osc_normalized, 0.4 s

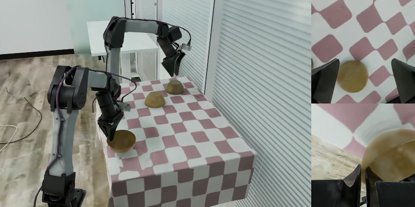R 70 43 57, 22 -3 -98, 89 -41 21, 6. L 322 432 191, 56 -40 -73, -26 -91 31, 87. Camera 336 -804 725, -8 86 -50, 100 9 0

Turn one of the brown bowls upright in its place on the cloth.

[-0.002, 0.000, -0.017, 0.000, 0.000, 0.000, 1.00, 0.001, 0.000, 0.006, -0.001, -0.003, 0.002, -0.99]
